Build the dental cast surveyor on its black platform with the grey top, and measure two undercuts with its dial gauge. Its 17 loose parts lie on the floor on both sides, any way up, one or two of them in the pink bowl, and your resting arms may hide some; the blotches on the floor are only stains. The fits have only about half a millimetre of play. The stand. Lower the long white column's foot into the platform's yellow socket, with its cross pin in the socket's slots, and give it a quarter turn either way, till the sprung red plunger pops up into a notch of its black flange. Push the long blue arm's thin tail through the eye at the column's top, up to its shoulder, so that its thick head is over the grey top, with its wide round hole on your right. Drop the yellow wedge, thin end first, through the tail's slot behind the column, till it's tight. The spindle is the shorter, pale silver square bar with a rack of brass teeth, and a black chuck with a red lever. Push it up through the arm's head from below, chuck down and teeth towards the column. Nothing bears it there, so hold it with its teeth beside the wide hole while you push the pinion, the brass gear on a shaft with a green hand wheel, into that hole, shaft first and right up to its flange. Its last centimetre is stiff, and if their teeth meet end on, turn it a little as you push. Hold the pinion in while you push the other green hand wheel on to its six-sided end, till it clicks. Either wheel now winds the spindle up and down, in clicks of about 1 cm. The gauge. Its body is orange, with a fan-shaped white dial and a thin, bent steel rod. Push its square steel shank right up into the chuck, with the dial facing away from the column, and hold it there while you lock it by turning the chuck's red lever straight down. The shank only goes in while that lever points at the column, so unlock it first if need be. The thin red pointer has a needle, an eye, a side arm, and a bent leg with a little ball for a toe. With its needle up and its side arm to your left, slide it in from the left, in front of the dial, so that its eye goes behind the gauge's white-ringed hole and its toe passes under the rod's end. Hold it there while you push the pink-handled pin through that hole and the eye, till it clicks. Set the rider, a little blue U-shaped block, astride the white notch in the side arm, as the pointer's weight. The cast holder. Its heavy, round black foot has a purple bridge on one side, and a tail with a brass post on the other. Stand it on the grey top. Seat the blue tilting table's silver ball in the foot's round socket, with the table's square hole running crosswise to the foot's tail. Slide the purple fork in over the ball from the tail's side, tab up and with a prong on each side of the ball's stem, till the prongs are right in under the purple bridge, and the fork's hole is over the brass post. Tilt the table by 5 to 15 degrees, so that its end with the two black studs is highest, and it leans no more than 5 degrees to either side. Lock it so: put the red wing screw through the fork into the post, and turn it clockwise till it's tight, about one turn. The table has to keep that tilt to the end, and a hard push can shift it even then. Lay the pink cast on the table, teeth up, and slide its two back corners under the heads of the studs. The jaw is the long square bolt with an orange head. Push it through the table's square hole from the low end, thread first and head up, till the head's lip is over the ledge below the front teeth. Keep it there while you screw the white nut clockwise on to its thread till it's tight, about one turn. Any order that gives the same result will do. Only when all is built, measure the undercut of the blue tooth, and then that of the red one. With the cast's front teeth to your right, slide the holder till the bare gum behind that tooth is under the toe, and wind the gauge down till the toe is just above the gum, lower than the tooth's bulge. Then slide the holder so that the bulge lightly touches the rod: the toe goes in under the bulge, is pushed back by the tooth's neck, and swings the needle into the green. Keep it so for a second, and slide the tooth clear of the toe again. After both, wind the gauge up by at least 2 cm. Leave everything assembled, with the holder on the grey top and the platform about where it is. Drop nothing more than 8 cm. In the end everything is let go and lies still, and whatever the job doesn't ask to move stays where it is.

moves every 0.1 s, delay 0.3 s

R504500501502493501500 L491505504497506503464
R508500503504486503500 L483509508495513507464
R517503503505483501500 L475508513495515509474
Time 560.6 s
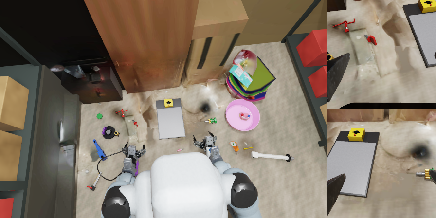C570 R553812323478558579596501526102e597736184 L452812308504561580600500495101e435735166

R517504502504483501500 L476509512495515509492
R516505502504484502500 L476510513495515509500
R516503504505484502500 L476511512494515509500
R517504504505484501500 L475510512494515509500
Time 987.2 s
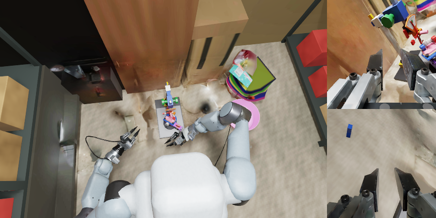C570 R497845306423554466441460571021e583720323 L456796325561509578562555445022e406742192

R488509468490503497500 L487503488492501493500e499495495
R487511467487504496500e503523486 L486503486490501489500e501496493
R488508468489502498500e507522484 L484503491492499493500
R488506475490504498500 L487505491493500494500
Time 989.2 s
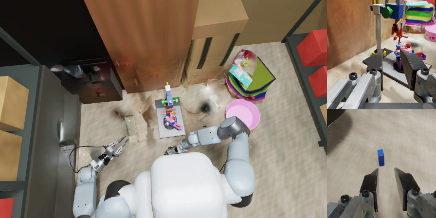C570 R488856282425551458451499587021e588739310 L438798310566512574575500434022e409740186

R497497494
R497497494
R497497494
R497497494
R497498496
R498499498
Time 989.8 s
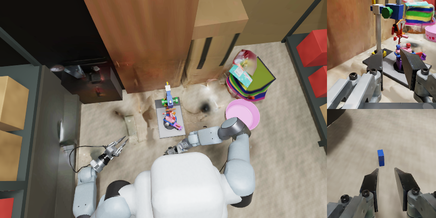C570 R488856282425551458451499587021e589739309 L438797311566512574575500434022e409740186

R498499499
R498499499
R498499499
hold
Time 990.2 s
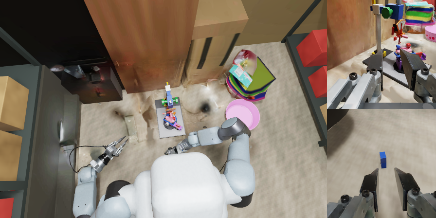C570 R488856281425550457450499587021e588740309 L438797311566512574575500434022e409740186

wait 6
R491505494500494501505
R484510490500489501505
R487509494500492500500
R492510497500497499500e492513490
R494511496500498499500e496515487
R490508494
R493506498500499500500
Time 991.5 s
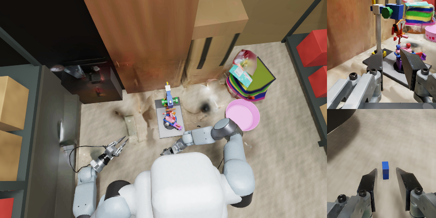C570 R482858277429549449441499581025e580743309 L438797311566512574575500434022e409740186

R496505498
R496505499e502509490
R496505497e503510488
R496504498
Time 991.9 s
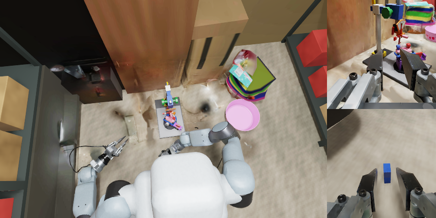C570 R479860275430549448440499580025e578747305 L438797311566512574575500434022e409740186

R498506498
R497506497
R498503499
R500502501e503503495
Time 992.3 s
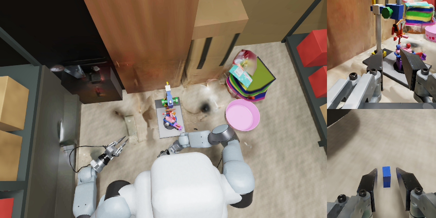C570 R477862273430548447439499580025e578750302 L438797311566512574575500434022e409740186

R501502502e504503495
R502502502
R504502502
R504502502
